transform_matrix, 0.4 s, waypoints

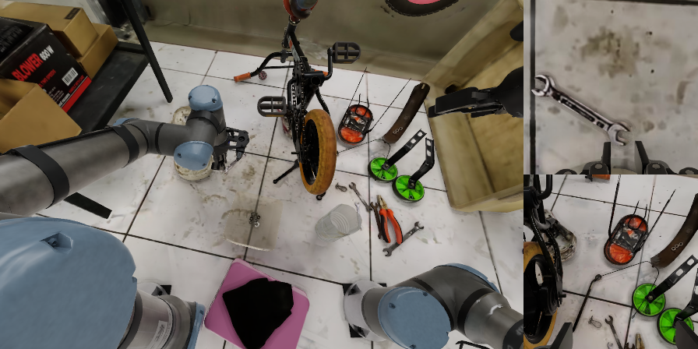R 373 -386 423, 48 2 -87, 1 -100 -2, 88. L 456 125 64, 0 0 -100, -99 15 0, 24. Camera 67 7 743, 45 -3 -89, -1 -100 3
right matrix: 0.875 0.014 0.484 0.373 0.004 -1.000 0.020 -0.386 0.485 -0.015 -0.875 0.423; gripper: 0.088
left matrix: -0.146 -0.989 0.002 0.456 -0.989 0.146 -0.003 0.125 0.003 -0.002 -1.000 0.064; gripper: 0.024

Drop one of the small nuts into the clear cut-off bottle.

left matrix: -0.101 -0.995 0.003 0.275 -0.995 0.101 -0.004 0.010 0.003 -0.003 -1.000 0.060
